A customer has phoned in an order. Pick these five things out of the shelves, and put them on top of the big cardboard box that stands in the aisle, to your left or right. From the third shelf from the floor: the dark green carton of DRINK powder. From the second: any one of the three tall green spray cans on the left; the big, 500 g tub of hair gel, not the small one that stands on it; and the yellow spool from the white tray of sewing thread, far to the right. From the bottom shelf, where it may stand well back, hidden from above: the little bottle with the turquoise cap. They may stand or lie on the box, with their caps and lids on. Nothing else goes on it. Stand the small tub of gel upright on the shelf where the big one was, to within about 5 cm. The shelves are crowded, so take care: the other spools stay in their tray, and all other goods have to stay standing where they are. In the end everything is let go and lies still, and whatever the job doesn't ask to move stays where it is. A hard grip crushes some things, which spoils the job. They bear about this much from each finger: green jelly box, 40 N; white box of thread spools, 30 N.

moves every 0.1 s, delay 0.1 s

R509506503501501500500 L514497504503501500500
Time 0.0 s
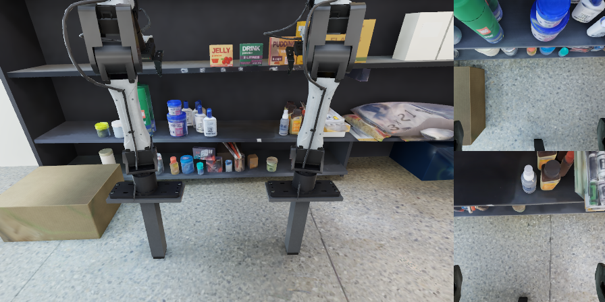C528 R563532464498589546600502500098 L427534461501590544600498502098

R517512505502501499500 L529494507506502500500
R524516508503502499500 L540491510509502500500
R518509509504500498500 L529491507509499499500
R518506512506498498500 L525487507511496499500
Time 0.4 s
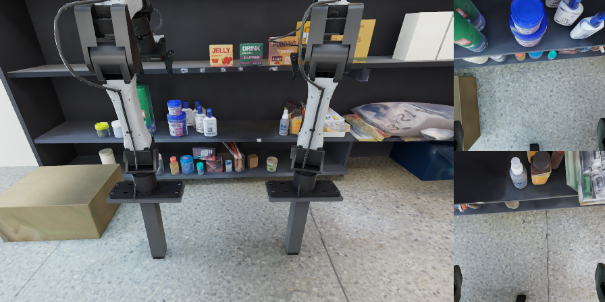C528 R570538464501590544600502495098 L440533464506588547600497493098

R520507513507498498500 L526486509512496499500
R524513513507499498500 L534485511513497499500
R518509512506498498500 L526487509511497499500
R518507514507498497460 L523487510512495499500
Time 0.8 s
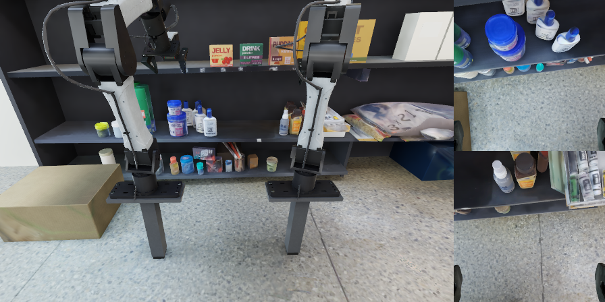C528 R576543466502589546600501493098 L451531467508584554599497489098

R521506516507498497460 L526486511513495499500
R525512515507499498460 L533484512514496499500
R520509513506498498463 L525485511513496499500
R520510514506498498472 L523485513513495499500
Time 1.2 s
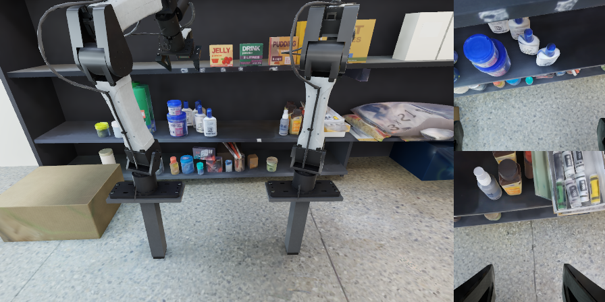C528 R583547469505587550600499492028 L463528469510577562599498487098

R521510515506498498490 L526487514513495499500
R525514515506499498500 L534487515513495499500
R520512513505498498500 L527491514511496499500
R520511513506498498500 L526491516511494498500
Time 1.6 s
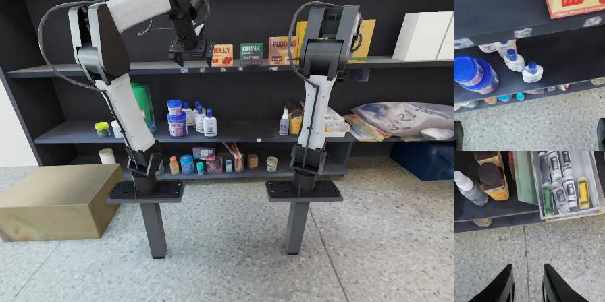C528 R590552470506586551599499490023 L474527470511572568599499485098

R522511513507498497500 L528488515513494498500
R526514513507498497500 L535487516514495498500
R520511512506498498500 L529489514512496498500
R520510513506498498500 L527486516513495497500
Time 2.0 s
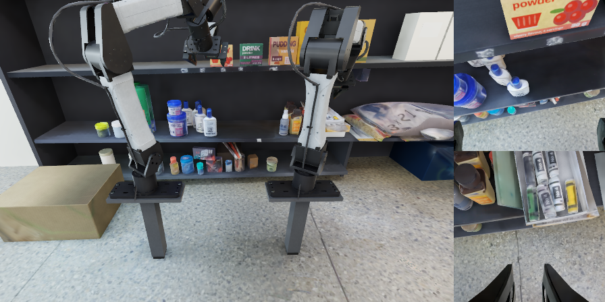C528 R596557472508584553599498489023 L485526473512566574599501484098

R522511514507498497500 L530483516515495496500
R526515513507499497500 L537481516516495496500
R521512511506498498500 L530483514514496496500
R521510513507498497500 L529480514515495496500
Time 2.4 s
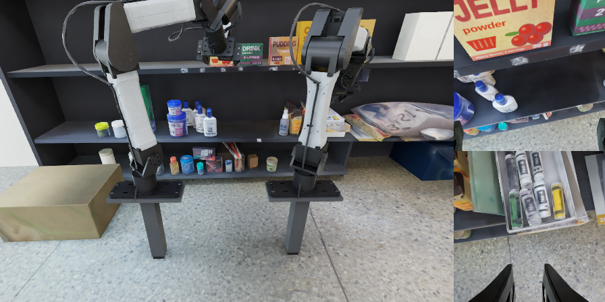C528 R603562474510583555599497487023 L496526475512560579598503483098

R523509515508498496500 L531475514516495495500
R526513516507499496500 L538474515518496494500
R521511514506499497500 L532476512515497494500
R519510516505498497500 L530475513515496494500
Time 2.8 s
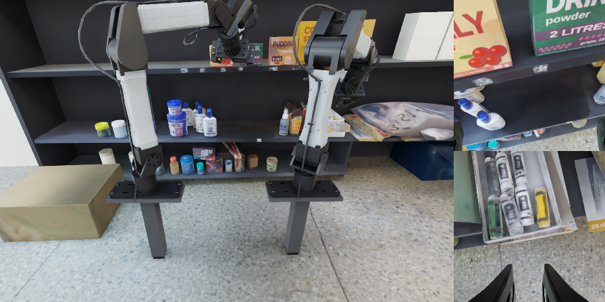C528 R609567477512580558599495486023 L507525478513551585598504483098

R517510518505498498500 L531472512516495494500
R518513519505498498500 L535472512516496495500
R517511517504498498500 L532476510514496496500
R512506517504498498500 L518479516511495497500
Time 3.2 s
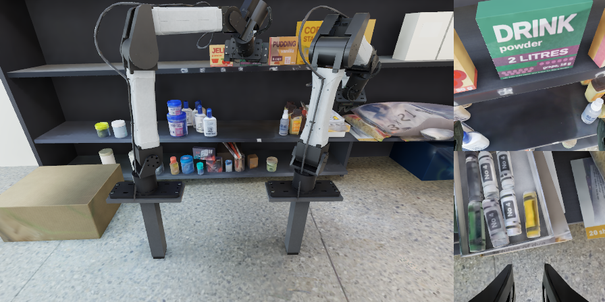C528 R613573480512580559599496486023 L518523480514542590599503483098

R508503516503497499500 L507480521509493497500
R506502516503497499500 L501481522508493497500
R505500516503497499500 L498484521506493497500
R505496516504497499500 L496487520505494498500
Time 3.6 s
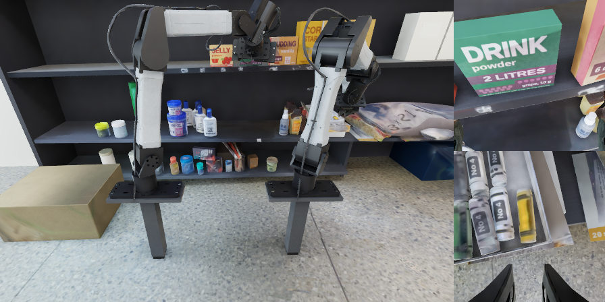C528 R615577482511581557599497486023 L522522484512538592599502486098

R505494516504497499500 L497487518505494498500
R504493517504496499500 L498488516505495498500
R503494517504496499500 L498488516505495498500
R502496516503496499500 L497488516504495499500
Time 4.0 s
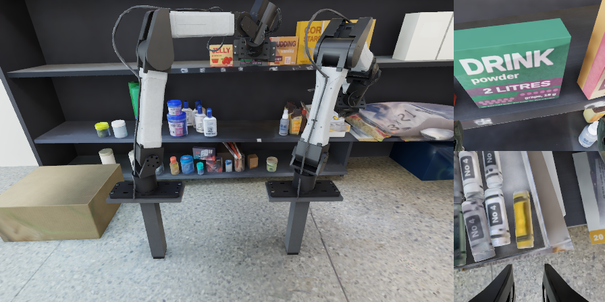C528 R616578483510581557599497486023 L522522487510537592599502488098

R500495514503496499500 L497487514504495499500
R500493514503496499500 L496487511504496499500
R500492513504496498500 L495489507504496499500
R500491512504497498500 L495490507503496500500
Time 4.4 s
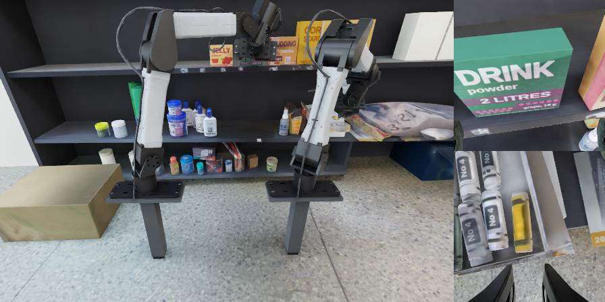C528 R616579484510582557599498487023 L523521489509536593599501490098

R499493511504497499500 L495490507503496500500
R499493511504497499500 L495490506503497499500
R499493510503497499500 L495493505503497500500
R500495508502498499500 L496495504
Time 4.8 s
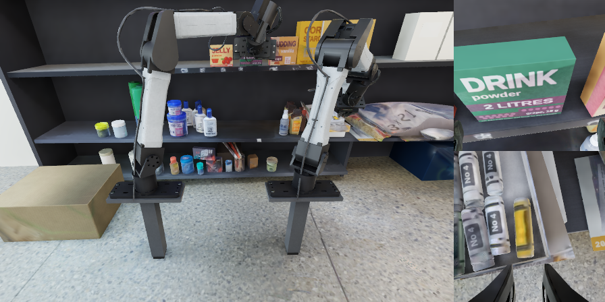C528 R616578486509581559599498488023 L522520490507534594600501492098

R500497504 L499496502
L500498501
hold
hold
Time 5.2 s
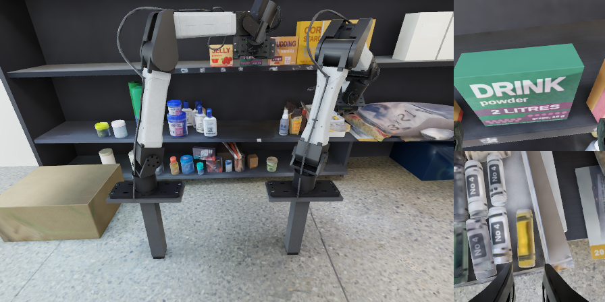C528 R616577487509580560599497489023 L521519491506533594600502493098

hold
hold
hold
L499500509500499499500
L498500516500497499500
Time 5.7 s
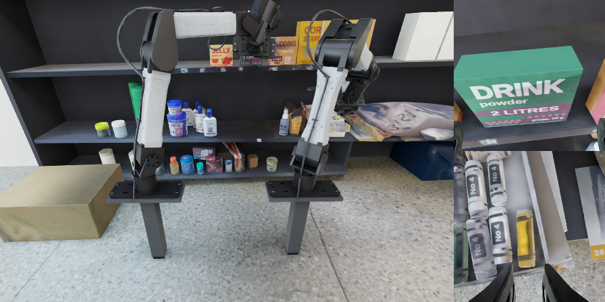C528 R616577487509580560599497489023 L521519491506533594600501493098

L498500517500497499500
L500502516500498499500
L501503512500498500500
L502502511
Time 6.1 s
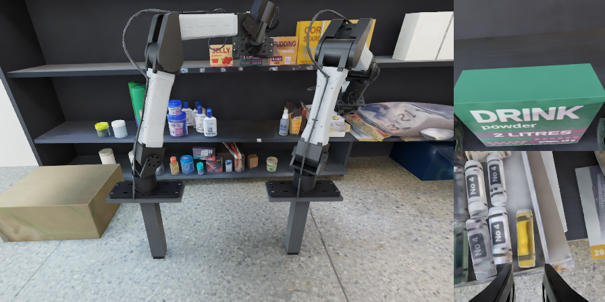C528 R616577487509580560599497489023 L520519497502532595600501498098

L502501507
L501501506
L501500506500499499500
L502500508
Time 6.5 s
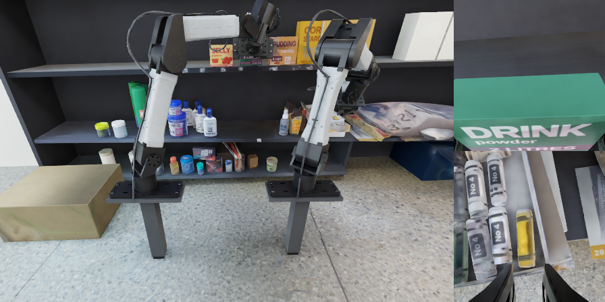C528 R616577487509580560599497489023 L520519500501532595600501499098

L502502509
L501503508
L501503505
L502501502
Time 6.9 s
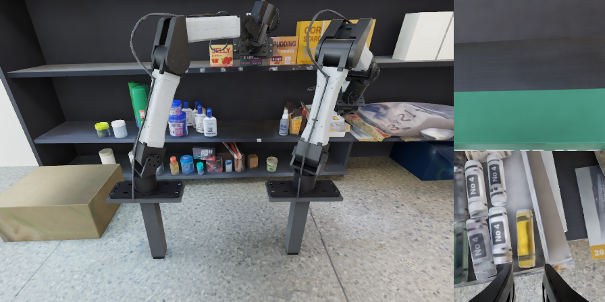C528 R616577487509580560599497489023 L520519502499531595600500501098

L503501500
L503501499
L503502499499501500495
L503502499499501500495
L503502499499501500490
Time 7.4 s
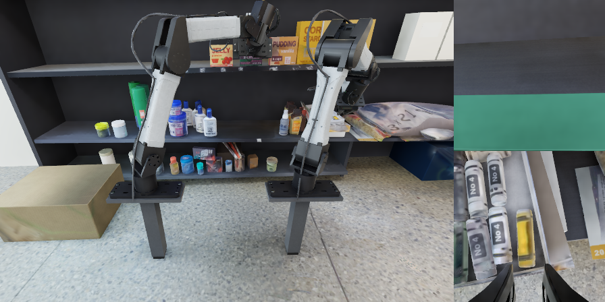C528 R616577487509580560599497489023 L520519503499531595600500501094

L502502499499501500490
L502502499499501500493
L502502499
L502502499
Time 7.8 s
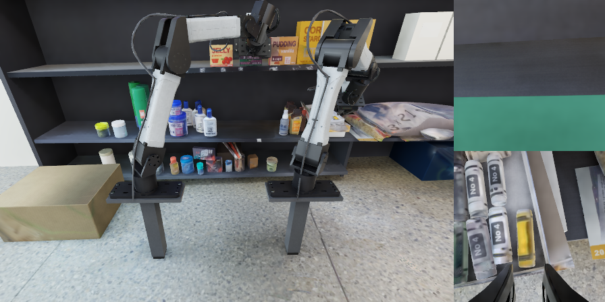C528 R616577487509580560599497489023 L520519503500531595600500501088

L502502499
L501502499499500500506
L501502499
L500502499
L500502499
L500502499
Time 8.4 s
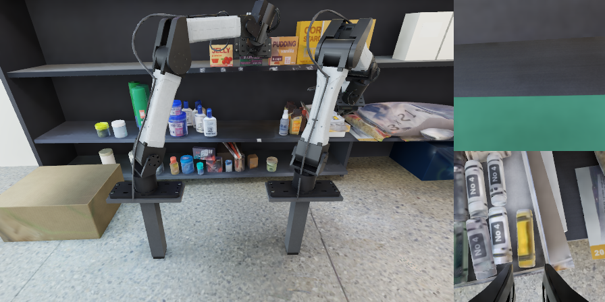C528 R616577487509580560599497489023 L520519503500531595600499501088

L500502499
L500502499
L499502499
L499502500
L499502500
L500502499
hold
L499502500
L499502500
L499502500
hold
L499502500
L500502500
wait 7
L500490488501502499500
L499479477503504497500
L498473465504507496500
L499469455505509496500
L498464455506510495500
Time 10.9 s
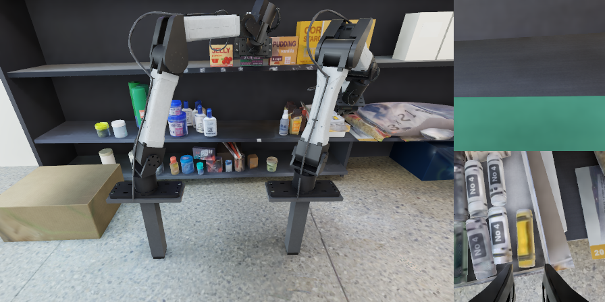C528 R616577487509580560599497489023 L521519496504533594600500496088

L497463468507507495500
L491445481514506490500
L488429489521506487500
L488434493520505487500
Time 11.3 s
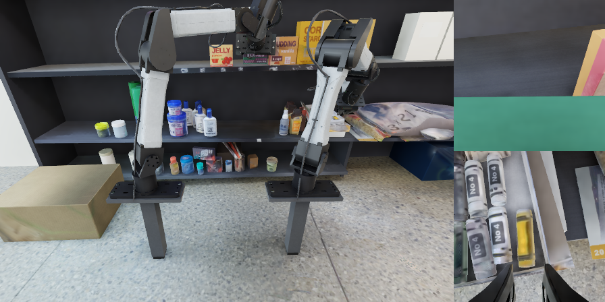C528 R616577487509580560599497489023 L523515487512530595599499488088

L491439495518503488500
L492450497514501489500
L492461498511501492500
L492466498509500493500
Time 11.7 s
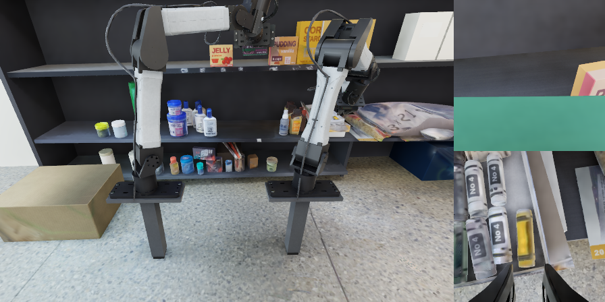C528 R616577487509580560599497489023 L522507487515522596599495486088

L492467497509500493500
L492468497508500493500
L493473498507500493500
L496480500505500494500
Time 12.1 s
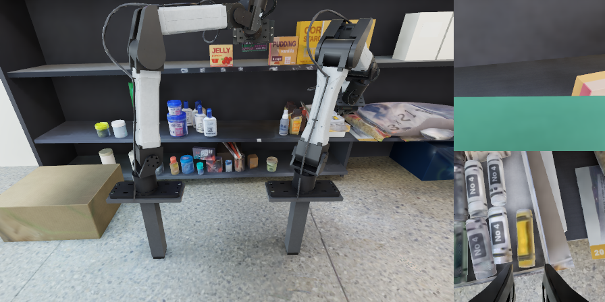C528 R616577487509580560599497489023 L521501486516516597599493484088

L499491502503500496500
L501500503
L502504502
L502504501
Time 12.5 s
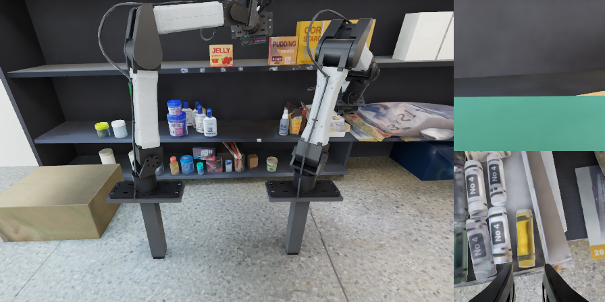C528 R616577487509580560599497489023 L520498486517513598598490485088

L502503501
L502503501
L502503501
L502503501
L502503500
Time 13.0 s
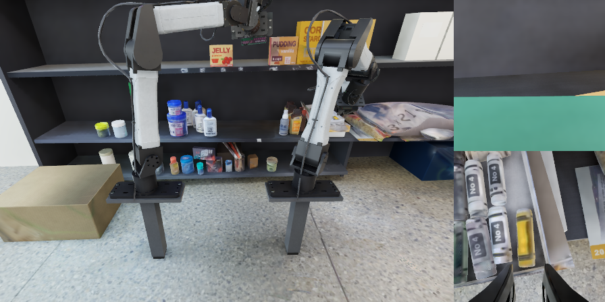C528 R616577487509580560599497489023 L520498486517513598598490484088

L501503500
L501503501
L501503500
L501502500
L501503500
L501502501
L501502501
L487484504507498497500
L472465508514497494500
L460458510517495493500
L452447506519495491500
L451442501519495490500
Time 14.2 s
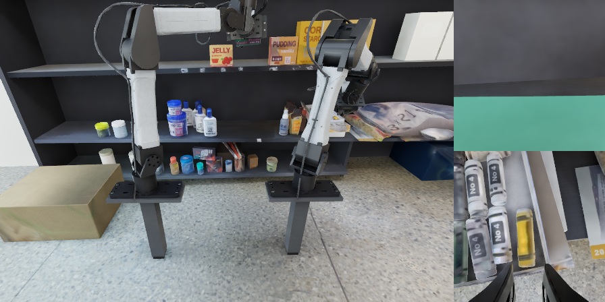C528 R616577487509580560599497489023 L512496491511505599599490489088

L463451498516497491500
L464462499514496493500
L463472500512495496500
L457477502511494497500
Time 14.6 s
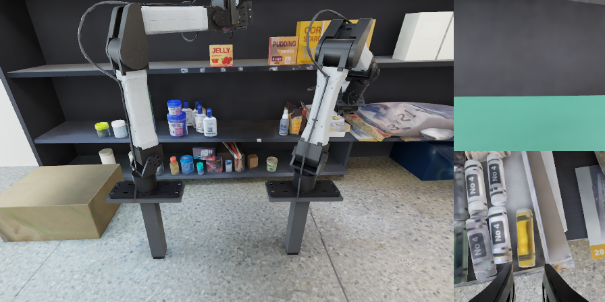C528 R616577487509580560599497489023 L500488493505492600599485494088

L462476499510495497500
L461475496510496496500
L459477494509495496500
L454481495509494497500
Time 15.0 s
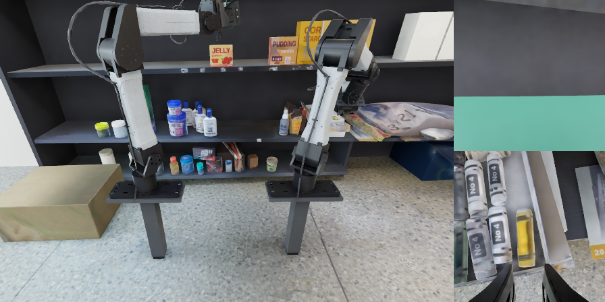C528 R616577487509580560599497489023 L487486495497487599599484501088

L462482495508495498500
L463485494507495498500
L462488493507495498500
L456492492506494499500
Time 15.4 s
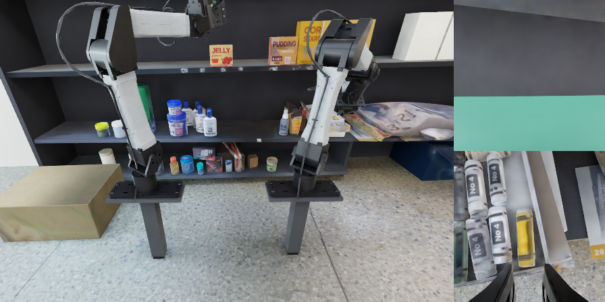C528 R616577487509580560599497489023 L474486496489484598598483508088

L464490492506495499500
L465490490506496498500
L465493489506496498500
L458498489505494498500
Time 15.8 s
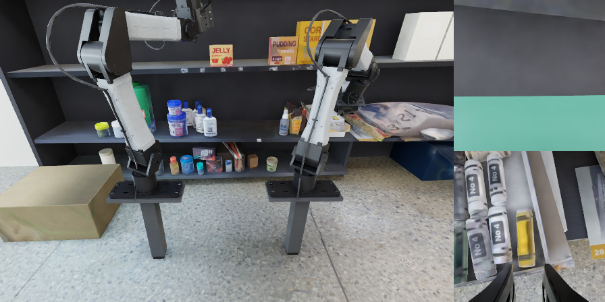C528 R616577487509580560599497489023 L462488496481483597597483516088

L466495489505496498500
L468495488505496498500
L467497487504496497500
L461502486504494497500
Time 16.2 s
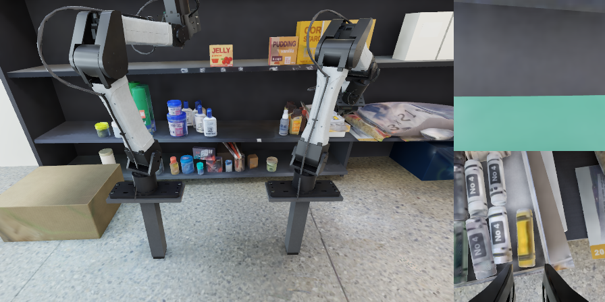C528 R616577487509580560599497489023 L449491494473483595596484524088

L469499487504496497500
L471501486504496496500
L470503485504496496500
L464507484503495496500
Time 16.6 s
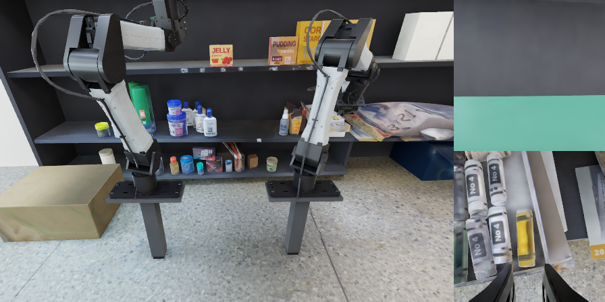C528 R616577487509580560599497489023 L438496492465484592593483533088

L471503485504496496500
L474503485504497496500
L474506484503496496500
L467511483503495496500
